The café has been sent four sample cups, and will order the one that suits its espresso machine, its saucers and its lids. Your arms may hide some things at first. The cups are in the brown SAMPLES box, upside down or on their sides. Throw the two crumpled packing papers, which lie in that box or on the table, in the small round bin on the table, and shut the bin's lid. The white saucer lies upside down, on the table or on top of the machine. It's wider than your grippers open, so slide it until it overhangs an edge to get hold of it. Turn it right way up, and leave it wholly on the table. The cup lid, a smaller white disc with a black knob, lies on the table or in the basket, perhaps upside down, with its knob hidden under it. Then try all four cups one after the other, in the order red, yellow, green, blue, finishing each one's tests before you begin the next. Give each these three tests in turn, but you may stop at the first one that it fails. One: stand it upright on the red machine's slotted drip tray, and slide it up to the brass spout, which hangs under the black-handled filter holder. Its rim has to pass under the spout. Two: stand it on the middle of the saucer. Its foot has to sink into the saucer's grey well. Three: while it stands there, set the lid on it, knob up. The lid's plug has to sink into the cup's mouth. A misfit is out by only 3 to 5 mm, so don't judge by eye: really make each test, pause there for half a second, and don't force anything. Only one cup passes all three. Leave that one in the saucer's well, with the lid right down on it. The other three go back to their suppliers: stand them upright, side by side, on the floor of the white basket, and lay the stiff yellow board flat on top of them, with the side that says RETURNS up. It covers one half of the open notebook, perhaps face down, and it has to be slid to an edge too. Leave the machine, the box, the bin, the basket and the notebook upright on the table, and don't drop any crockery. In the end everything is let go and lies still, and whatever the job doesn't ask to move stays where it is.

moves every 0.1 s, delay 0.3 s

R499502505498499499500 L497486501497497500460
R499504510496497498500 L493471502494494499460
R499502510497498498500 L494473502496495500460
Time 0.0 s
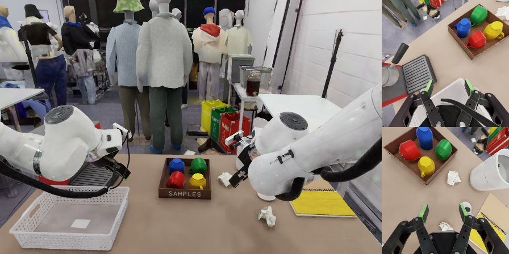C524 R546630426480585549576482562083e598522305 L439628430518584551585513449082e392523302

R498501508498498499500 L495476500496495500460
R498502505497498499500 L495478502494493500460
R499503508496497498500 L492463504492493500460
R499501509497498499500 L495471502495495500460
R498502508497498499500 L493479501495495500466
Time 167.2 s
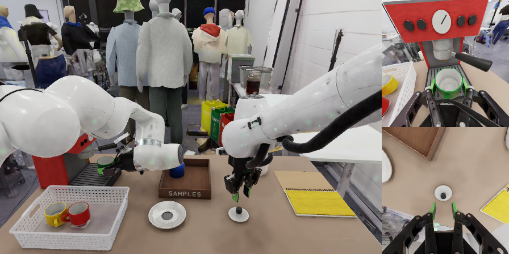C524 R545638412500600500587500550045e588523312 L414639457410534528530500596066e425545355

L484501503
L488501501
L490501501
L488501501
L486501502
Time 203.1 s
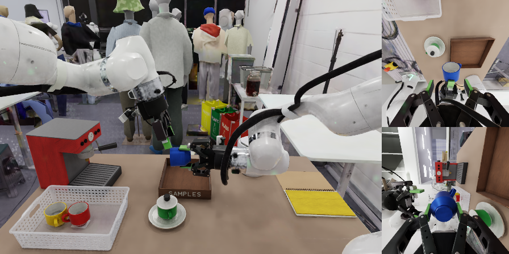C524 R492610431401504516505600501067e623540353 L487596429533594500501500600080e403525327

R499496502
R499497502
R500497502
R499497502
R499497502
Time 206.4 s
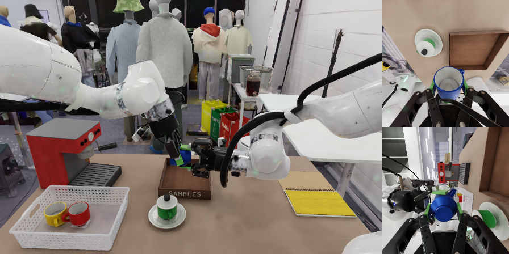C524 R492609430402500518500600500067e625541354 L495613431536593500501500600066e409527332

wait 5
R500500500500500500516
R500500500500500500516
R500500500500500500516
R500501499499500500509
hold
hold
hold
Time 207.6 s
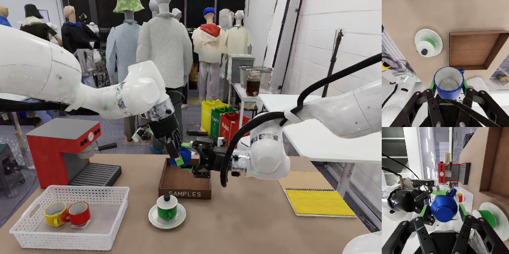C524 R492609430402500518500600500082e625541353 L495613431536593500501500600066e409527332

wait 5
R514500498 L487500503
R528500495 L473500505500500501490
R539501493500499499460 L467503507501501506490
R538501492500499497460 L475504505501502511490
R532502493500499496460 L485506505502502513490
R531505495499498491460 L483506508502502514490
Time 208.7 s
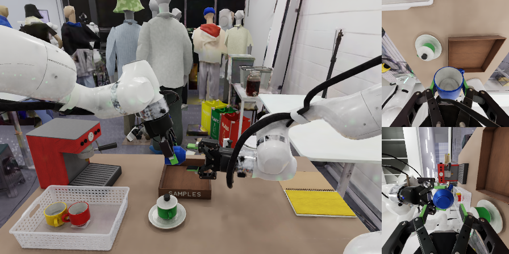C524 R499609429402501519500600500081e627539350 L488613433535594500501499600066e407527331

R533509497498498488460 L478507509502502514490
R526507499499498489460 L483504506501501511490
R525508497499499488460 L484505507502501512490
R529512497498498486467 L480506508502502515490
R526509499498499488476 L484505507502502512490
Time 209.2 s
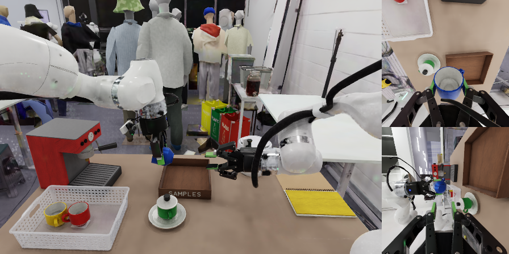C524 R515612428402512518512599498042e631534337 L479616435515599502505497600066e408527333

R524507499498498489485 L485505507502501512490
R528512498499498486494 L480506507502502514490
R526510499498499488500 L484505506502501512490
R524507499498499489500 L486505507502501511490
R528512498498498486500 L479505507502502514490
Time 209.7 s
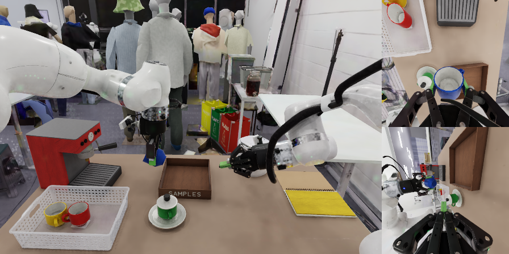C524 R530617428408535515535594497000e628530327 L469619439491599506509495599066e411529335

R526509500498499487500 L483504506502501513490
R525507499498499489500 L486505508502501512490
R528511499498498486500 L481505508502502514490
R526510499498498488500 L483504507501502512490
R524508499498498489500 L485504507502502512490
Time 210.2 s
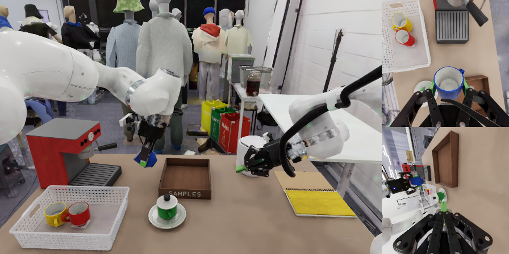C524 R544621428417554513554584495000e625527321 L460621442470595510513494599066e415531338

R529512499498499486500 L480504507502502514490
R526510499498499487500 L483505506502501512490
R524507499499499488500 L485506507502501512490
R530511500498499486500 L481503508503502514490
R527510500498499488500 L484503506502501512490
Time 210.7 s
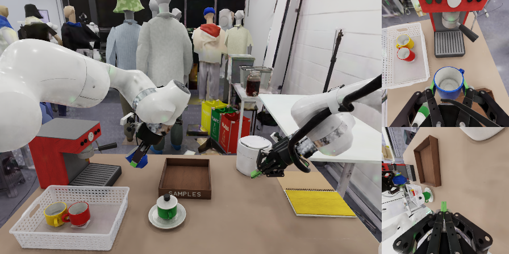C524 R558627428431572510572569494000e621526318 L451624445449585514518494598066e419534341

R524508499498498489500 L486506506502502512490
R530510500498499486500 L480504508502502514490
R528510499498500487500 L483504507502502512490
R525508499498499488500 L485506506502501512490
R529511500498498486500 L480502508503502514490
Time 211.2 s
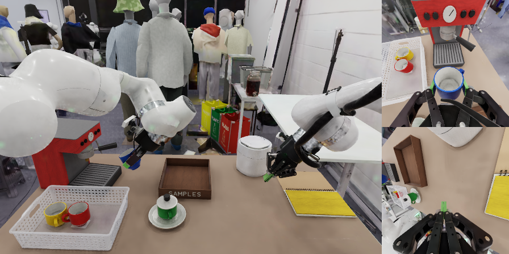C524 R571631429448585507585553494000e618525317 L442626449433571519522495597066e424537343

R527509500498499488500 L484504506502502512490
R525508500498499488500 L485506506502502512490
R531510499498499486500 L481503507502502514490
R527509500498500488500 L483503506502501512490
R521507500498499490500 L483509506502501509490
